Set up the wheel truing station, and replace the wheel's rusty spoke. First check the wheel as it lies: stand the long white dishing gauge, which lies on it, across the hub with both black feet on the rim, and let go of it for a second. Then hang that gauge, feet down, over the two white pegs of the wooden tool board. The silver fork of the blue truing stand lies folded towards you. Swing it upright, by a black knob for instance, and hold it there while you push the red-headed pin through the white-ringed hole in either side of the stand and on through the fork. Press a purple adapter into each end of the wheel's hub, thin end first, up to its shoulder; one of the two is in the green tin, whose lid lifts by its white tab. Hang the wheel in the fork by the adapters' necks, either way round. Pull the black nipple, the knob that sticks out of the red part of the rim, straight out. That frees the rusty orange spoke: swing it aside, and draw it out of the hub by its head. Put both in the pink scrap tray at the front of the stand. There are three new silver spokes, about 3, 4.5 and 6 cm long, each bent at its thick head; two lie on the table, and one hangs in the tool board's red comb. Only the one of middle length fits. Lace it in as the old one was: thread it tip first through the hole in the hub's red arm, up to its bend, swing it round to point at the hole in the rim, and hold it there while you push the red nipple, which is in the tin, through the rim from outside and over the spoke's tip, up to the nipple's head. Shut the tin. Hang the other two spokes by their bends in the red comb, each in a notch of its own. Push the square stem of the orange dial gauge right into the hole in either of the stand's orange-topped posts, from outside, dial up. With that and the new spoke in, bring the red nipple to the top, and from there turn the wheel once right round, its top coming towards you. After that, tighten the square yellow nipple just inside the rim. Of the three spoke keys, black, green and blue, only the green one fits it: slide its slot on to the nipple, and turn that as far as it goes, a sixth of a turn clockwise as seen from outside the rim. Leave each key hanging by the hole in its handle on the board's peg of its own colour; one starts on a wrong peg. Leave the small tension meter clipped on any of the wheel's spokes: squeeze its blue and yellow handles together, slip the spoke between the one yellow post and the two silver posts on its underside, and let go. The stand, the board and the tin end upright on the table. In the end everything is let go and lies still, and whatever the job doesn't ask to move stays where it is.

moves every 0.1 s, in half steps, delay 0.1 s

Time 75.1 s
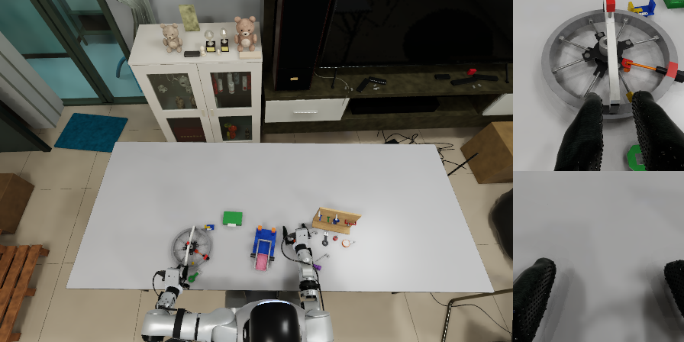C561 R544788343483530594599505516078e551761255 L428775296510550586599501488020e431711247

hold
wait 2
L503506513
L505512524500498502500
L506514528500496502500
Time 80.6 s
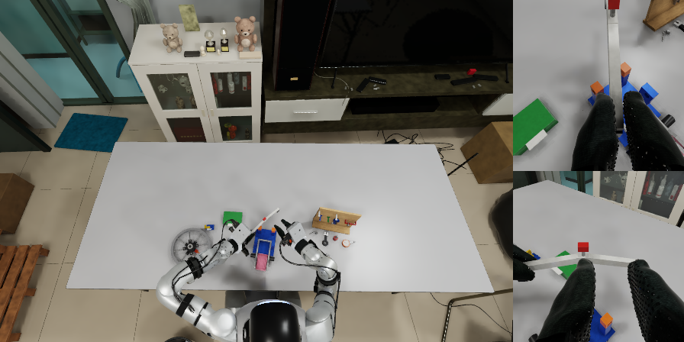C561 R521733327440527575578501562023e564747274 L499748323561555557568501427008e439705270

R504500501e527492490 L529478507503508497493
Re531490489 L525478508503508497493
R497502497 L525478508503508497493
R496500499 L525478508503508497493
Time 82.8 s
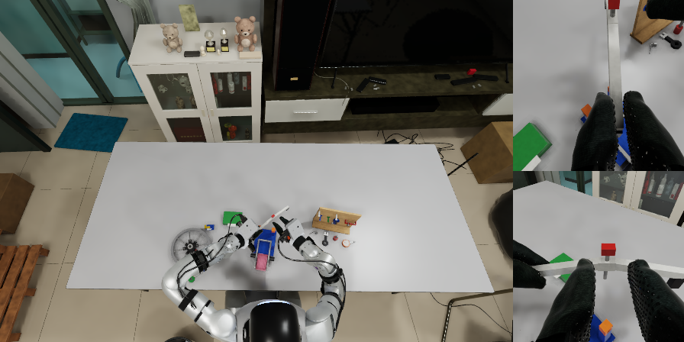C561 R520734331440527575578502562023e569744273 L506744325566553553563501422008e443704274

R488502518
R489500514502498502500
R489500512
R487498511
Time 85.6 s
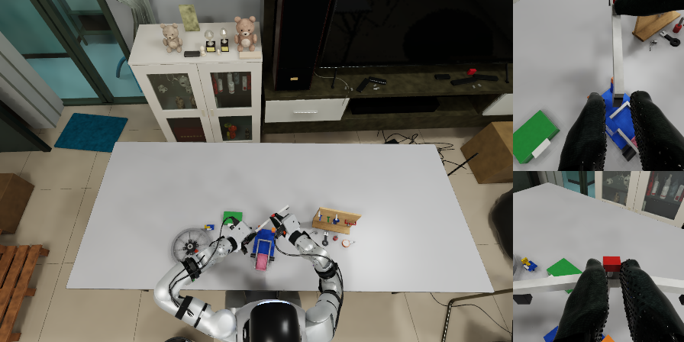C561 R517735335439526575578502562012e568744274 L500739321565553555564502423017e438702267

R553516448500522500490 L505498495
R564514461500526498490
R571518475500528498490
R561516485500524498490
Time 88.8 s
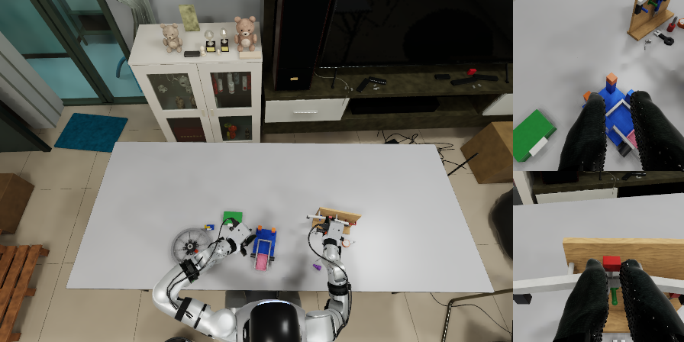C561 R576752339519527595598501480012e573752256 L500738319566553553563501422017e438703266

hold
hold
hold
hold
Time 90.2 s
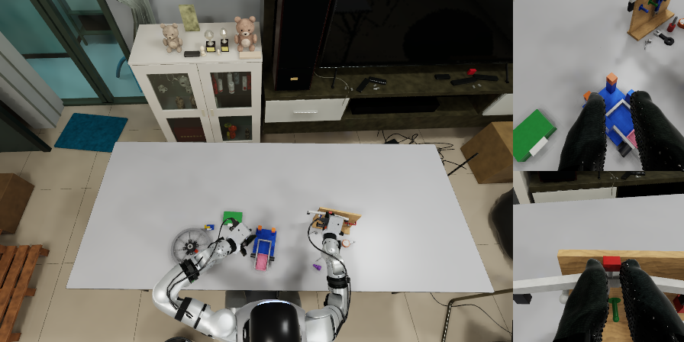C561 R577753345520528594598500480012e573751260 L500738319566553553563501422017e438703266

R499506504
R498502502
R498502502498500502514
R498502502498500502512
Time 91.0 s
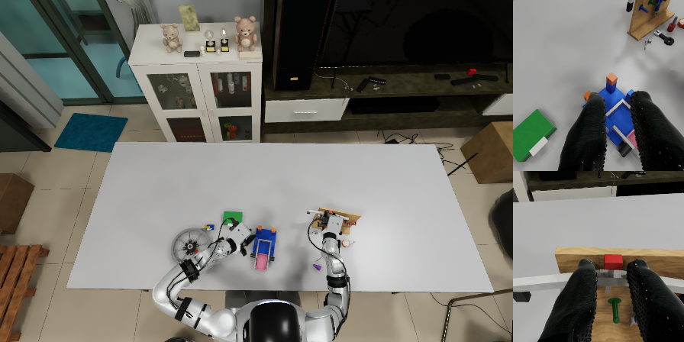C561 R577754345520528594598500480022e572751260 L500738319566553553563501422017e438703266

hold
hold
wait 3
R497494479
R491488457
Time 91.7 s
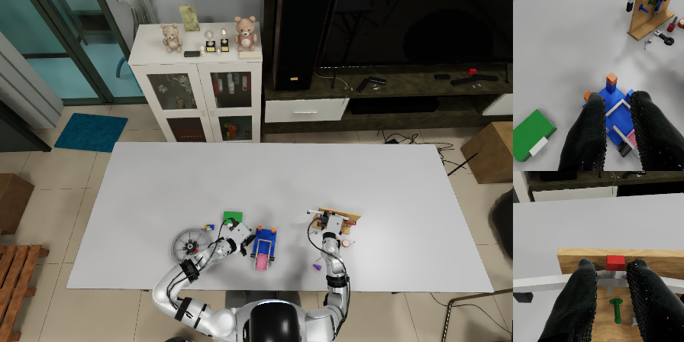C561 R577754345519528594598500480022e572751259 L500738319566553553563501422017e438703266

R514494448507500497505
R537502453513500497505
R547526472515500497507
R539536488515500495500
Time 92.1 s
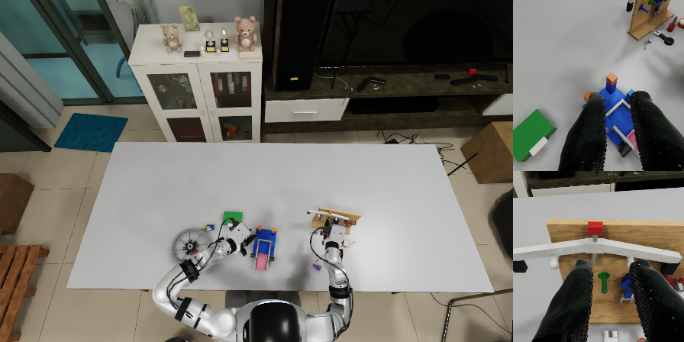C561 R580756337519527594598501480027e574753251 L500738319566553553563501422017e438703266

R533548497512502494500
R519538496505500495500
R513532497503500495505
R511532496503500497505
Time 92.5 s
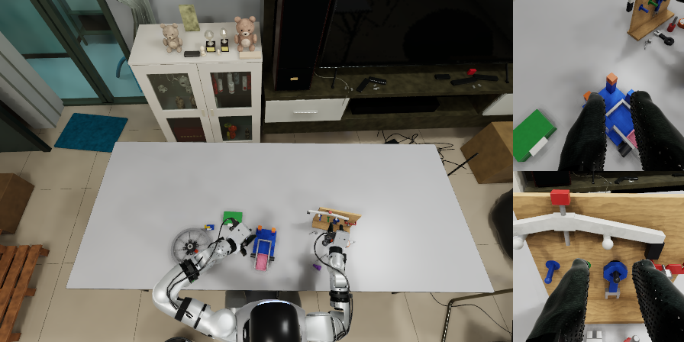C561 R585762336520520596598501479031e573754246 L500738319566553553563501422017e438703266

R511536496
R510532494
R507526495
R505524495501498496500
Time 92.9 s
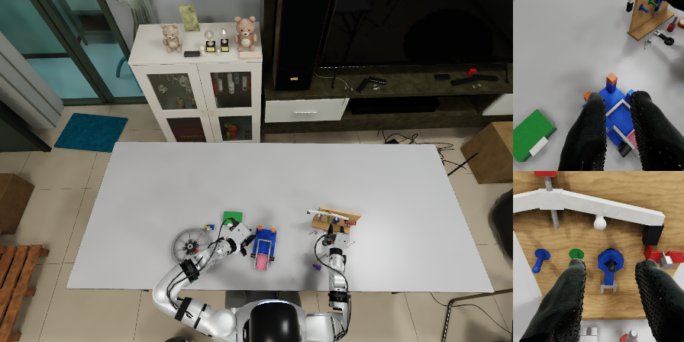C561 R587767336521519596598502478034e571755246 L500738319566553553563501422017e438703266

R505522495
R505520495
R505522495
R503518497
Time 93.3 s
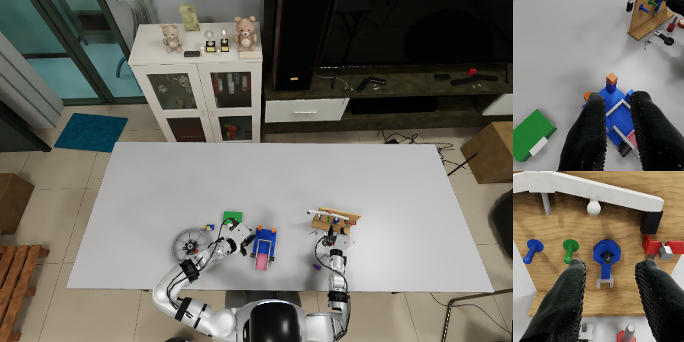C561 R588770335521518596598501479034e571755246 L500738319566553553563501422017e438703266

R501512496
R498506498
R497504497
R497504497
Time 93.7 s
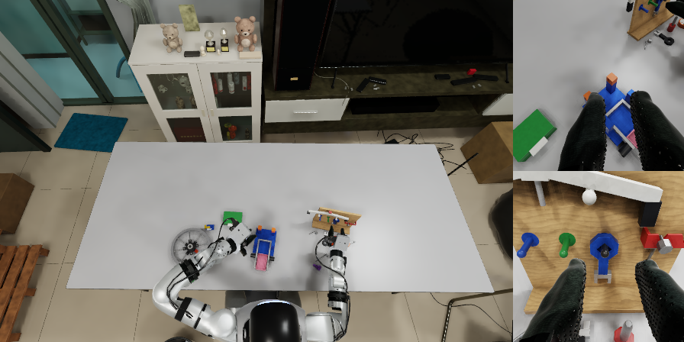C561 R588771335521518596598501479034e570756246 L500738319566553553563501422017e438703266

R497504497
R498504498
hold
hold
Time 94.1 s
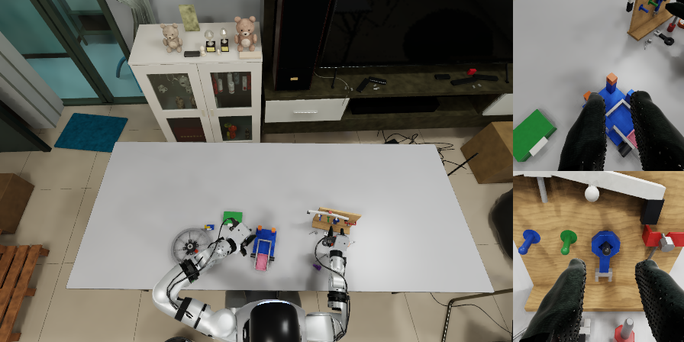C561 R588771335520518596598500479034e570756245 L500738319566553553563501422017e438703266

hold
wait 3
R503502515
R504502528
R505504532
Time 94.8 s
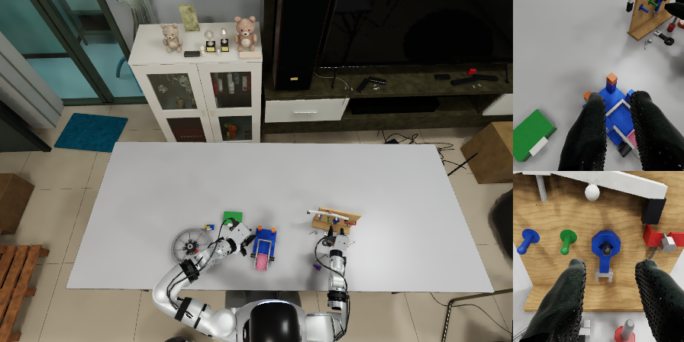C561 R588772336520518596598500479034e570756246 L500738319566553553563501422017e438703266

R507506524498498502500
R506506520
R506504518
R505500515
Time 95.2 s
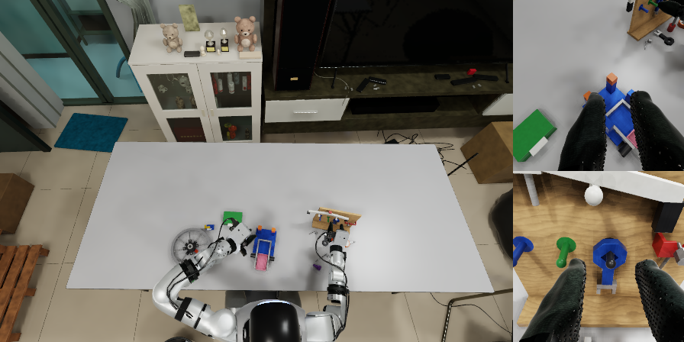C561 R589773340519519596598501480034e570755251 L500738319566553553563501422017e438703266

R503498515
R504498517
R504498517
R502498511500500498465
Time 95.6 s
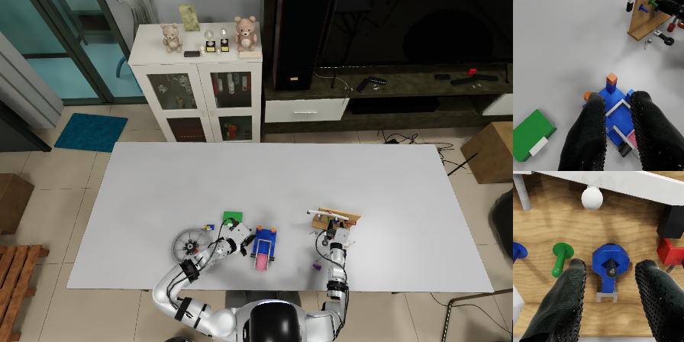C561 R589773343519520596598501480034e570755254 L500738319566553553563501422017e438703266

R501498504500500498465
R502496502500500498475
R502496502500500500475
R500496502500500500475
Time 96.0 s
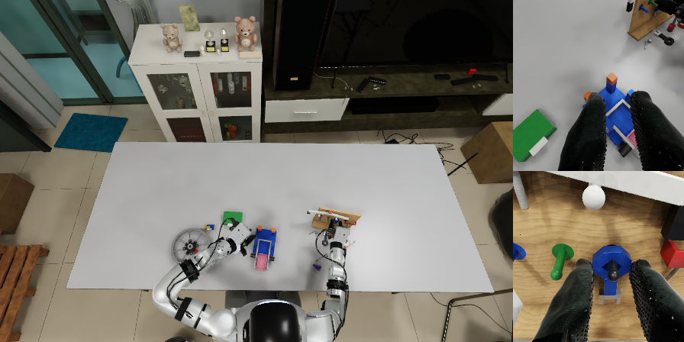C561 R589774344519520596598501481026e570754255 L500738319566553553563501422017e438703266

R500496502
R500494502
R500496502
R500496502
hold
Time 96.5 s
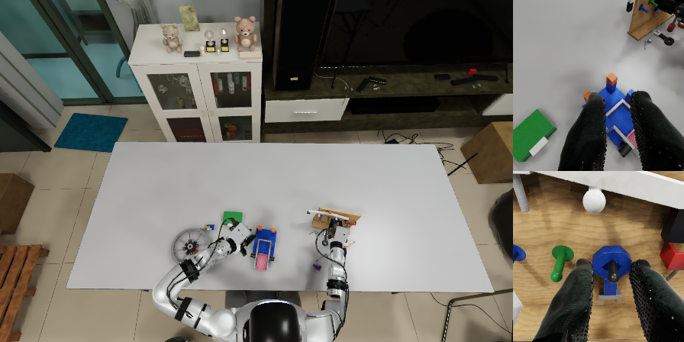C561 R589773344519520596598500481026e570754254 L500738319566553553563501422017e438703266

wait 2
R490498471
R482496445
R480490451
R459492464
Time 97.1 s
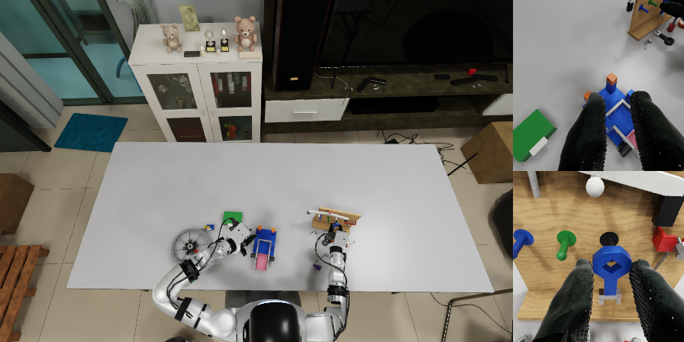C561 R588773338519520596598499481026e570755249 L500738319566553553563501422017e438703266

R441494472
R429500468
R449498478
R464498504
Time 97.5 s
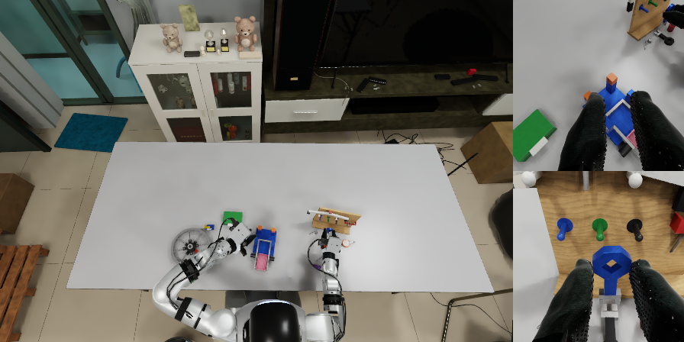C561 R579772333519520596598501481026e568757243 L500738319566553553563501422017e438703266

R474502523500502498490
R477508528
R483514521
R486512515
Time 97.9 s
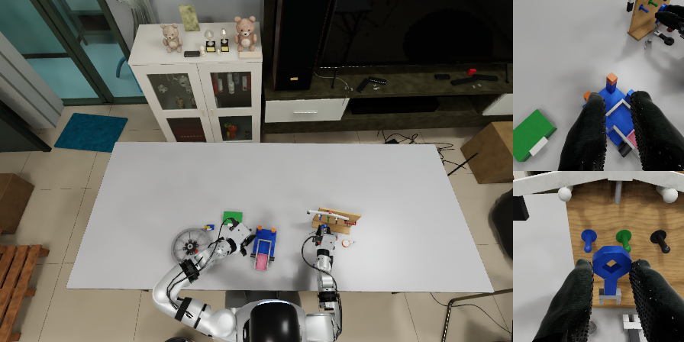C561 R574771337519518597598501480026e566758246 L500738319566553553563501422017e438703266

R487512511
R490512510
R489510512
R489508512
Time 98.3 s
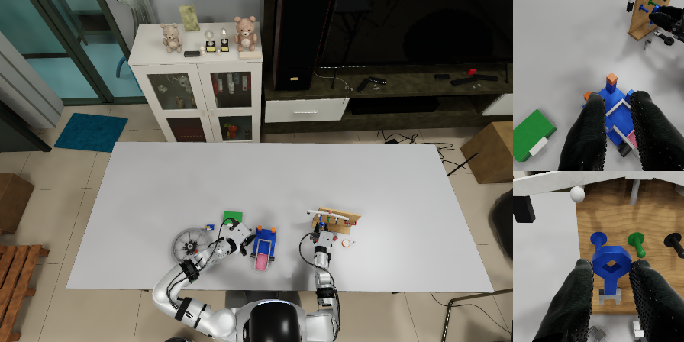C561 R572772339519518596598501480026e565758249 L500738319566553553563501422017e438703266

R487508511500500498490
R493510505
R494506501
R496502499
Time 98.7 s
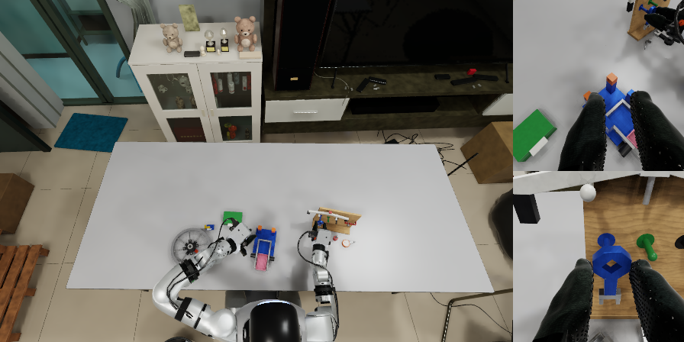C561 R571772341520518596598501480026e564758251 L500738319566553553563501422017e438703266

R496504499
R496502499
R496504499
R496502499
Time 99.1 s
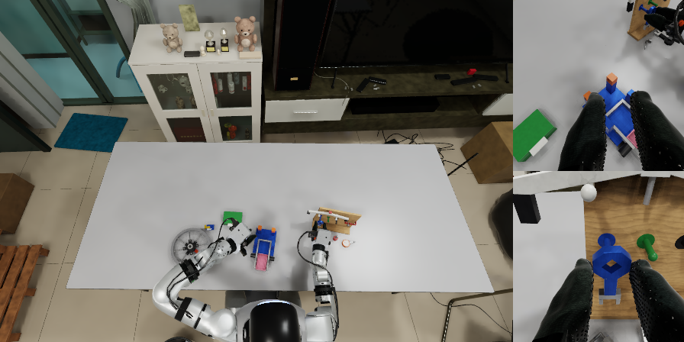C561 R571772341520518596598500480026e563759251 L500738319566553553563501422017e438703266

hold
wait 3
R502502502499500506490
R501504504500500510490
R501504504500500510490
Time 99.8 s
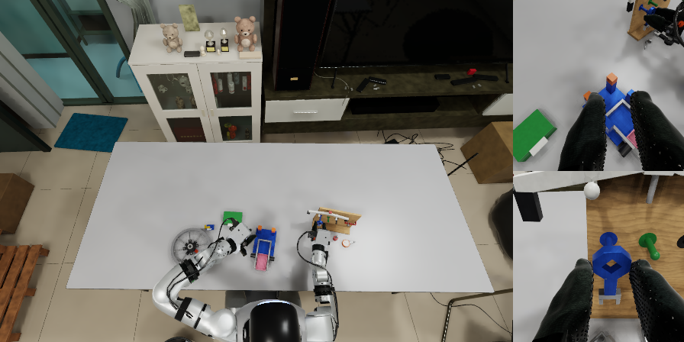C561 R571773341520518596598501480026e563759251 L500738319566553553563501422017e438703266

R503502503501500506490
hold
hold
hold
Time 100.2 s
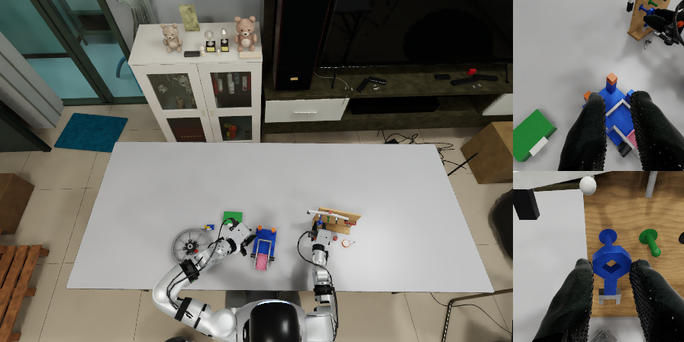C561 R571773341519519596598503480026e563759251 L500738319566553553563501422017e438703266

hold
hold
hold
R501500504
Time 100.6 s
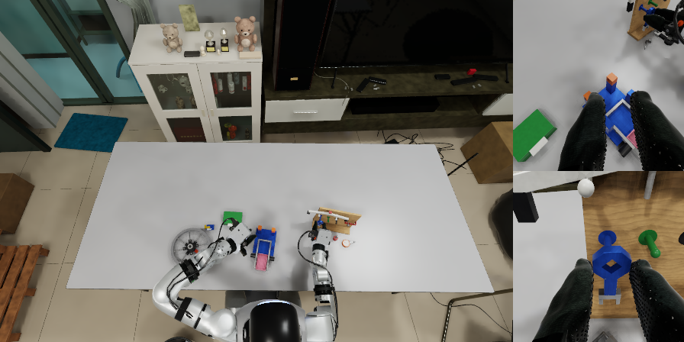C561 R571773341519519596598504480026e563759251 L500738319566553553563501422017e438703266

R500500508
R500500510
R502500509
R501502504
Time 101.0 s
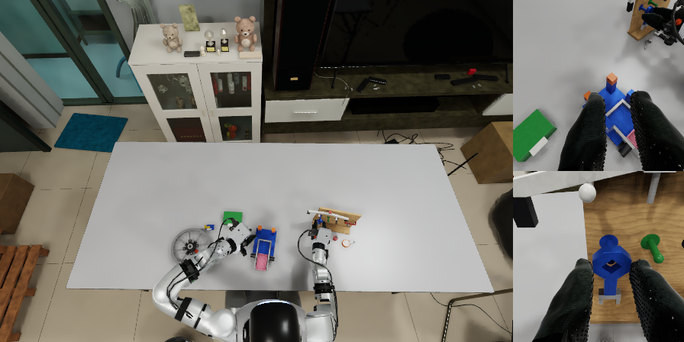C561 R571773343519519596598504480026e563758252 L500738319566553553563501422017e438703266

hold
hold
hold
hold
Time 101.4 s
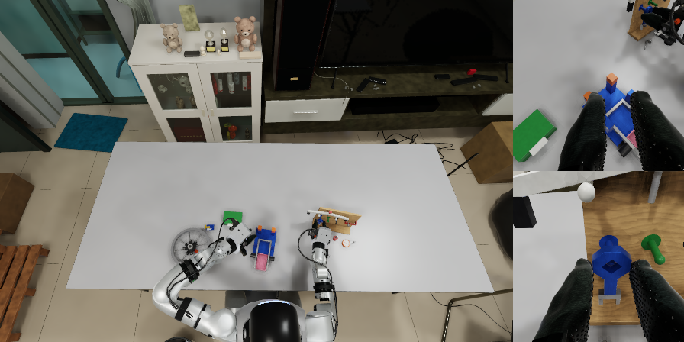C561 R571773343519519596598504480026e563758253 L500738319566553553563501422017e438703266

R501500506
R501500513
R503502513
R504504511
R506506512
